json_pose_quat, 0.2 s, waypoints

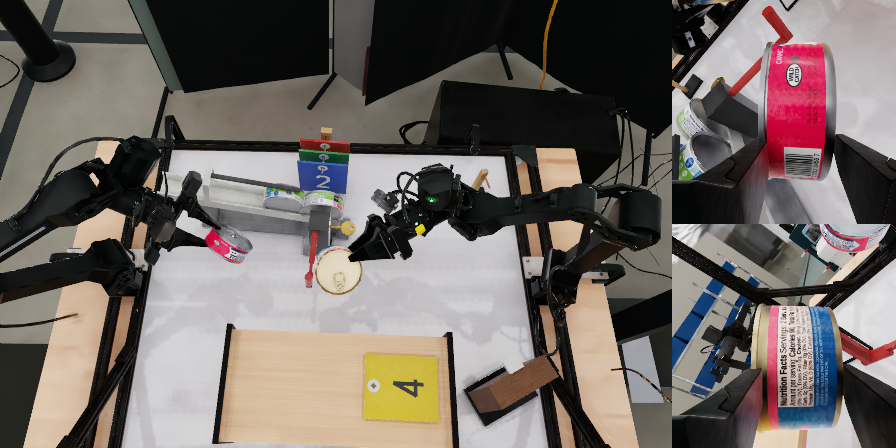R 3 -25 234, -48 87 -14, 54 16 -83, 40. L 41 239 221, -16 -79 -59, -69 52 -51, 32. Camera -303 12 1066, 40 -1 -92, 2 -100 1
{"right": {"position": [0.003, -0.025, 0.234], "rotation": [0.653, -0.648, -0.390, -0.026], "gripper": 0.040}, "left": {"position": [0.041, 0.239, 0.221], "rotation": [0.236, 0.299, -0.839, 0.389], "gripper": 0.032}}

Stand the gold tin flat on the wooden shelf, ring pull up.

{"right": {"position": [-0.010, -0.023, 0.232], "rotation": [0.662, -0.647, -0.378, 0.011], "gripper": 0.000}, "left": {"position": [0.048, 0.249, 0.224], "rotation": [0.223, 0.336, -0.834, 0.376], "gripper": 0.000}}
